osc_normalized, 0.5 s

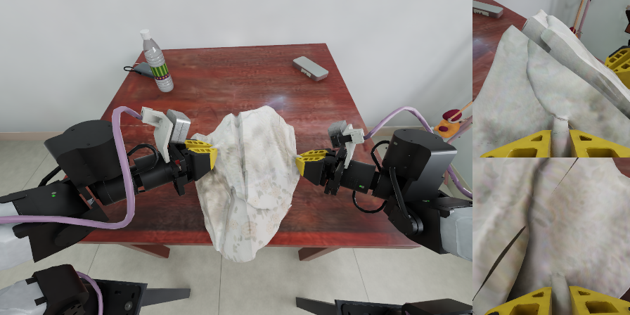R 293 -134 143, 47 84 -26, 79 -54 -31, 9. L 265 62 205, 58 -78 -24, -74 -63 23, 9. Camera 49 -17 502, 57 7 -82, 7 -100 -4

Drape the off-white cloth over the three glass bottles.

[0.000, -0.003, -0.002, 0.004, -0.004, -0.002, 1.00, 0.003, 0.005, -0.004, 0.004, 0.000, -0.003, 1.00]
